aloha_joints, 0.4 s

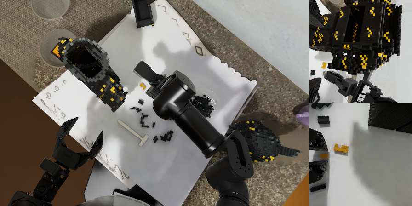R joints -59 -6 74 -71 -28 67 28, 471 72 17, 10 30 -95, 94 -33 -1, 17. L joints 73 8 7 -148 9 -3 -6, 262 218 211, 94 -17 -28, -17 -98 2, 92. Camera 292 0 1112, 11 4 -99, 31 -95 0
[1.280, 0.132, 0.119, -2.587, 0.149, -0.047, -0.112, 1.00, -1.035, -0.097, 1.293, -1.237, -0.487, 1.167, 0.480, 0.18]

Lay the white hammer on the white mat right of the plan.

[1.280, 0.132, 0.119, -2.587, 0.149, -0.047, -0.112, 1.00, -1.047, -0.111, 1.286, -1.280, -0.498, 1.207, 0.478, 0.21]
